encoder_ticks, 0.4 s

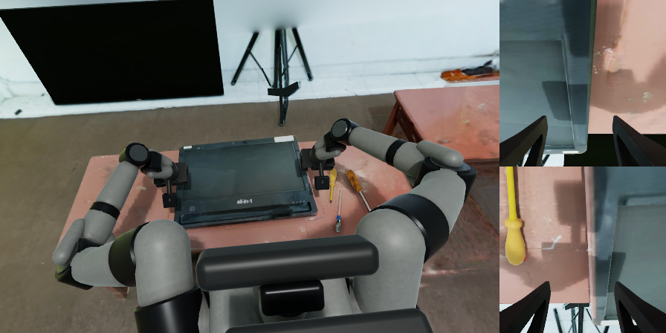R joints -59 46 -65 -82 -66 -44 -40, 500 -219 101, 28 -1 -96, 6 100 0, 55. L joints -24 49 -16 -102 -79 -67 -52, 504 254 100, 34 1 -94, 0 100 1, 56. Camera -107 39 893, 63 -4 -78, -10 -99 -3
1376,2568,1311,1112,1300,1550,1593,55,1779,2605,1862,882,1144,1288,1462,56

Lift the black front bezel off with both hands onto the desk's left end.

1384,2530,1327,1140,1244,1545,1622,56,1779,2605,1862,882,1144,1288,1462,56
